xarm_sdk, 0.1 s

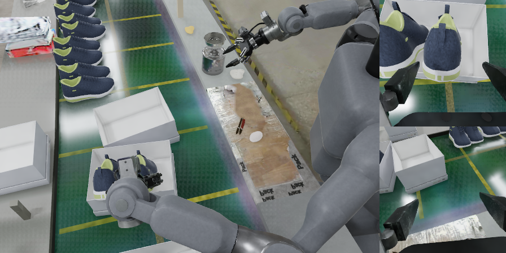R 422 -340 260, 77 20 -60, 26 -97 0, 88. L 621 252 203, 21 -60 -77, -92 -38 5, 88. Camera 367 700 1039, 13 -63 -76, -98 -20 0
right.set_servo_cartesian([421.6, -339.9, 260.1, 179.5, -53.1, 15.2])
right.set_gripper_position(850)
left.set_servo_cartesian([620.6, 251.7, 202.5, 176.4, -39.5, -65.4])
left.set_gripper_position(850)

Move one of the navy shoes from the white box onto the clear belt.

left.set_servo_cartesian([640.8, 245.4, 210.3, 174.7, -35.6, -69.7])
